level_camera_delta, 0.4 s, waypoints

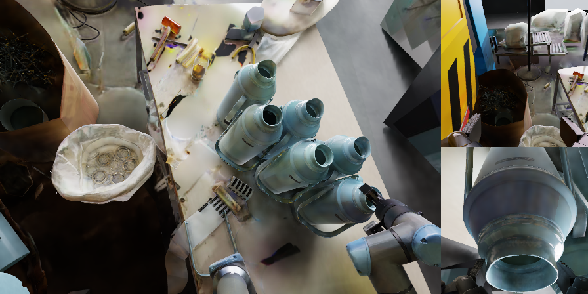R 700 655 110, 41 79 46, -75 0 67, 77. L -236 305 -50, -27 55 79, 96 10 26, 87. Camera 1579, 26 91 32, 96 -27 0

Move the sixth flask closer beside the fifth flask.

R500489500500500500510
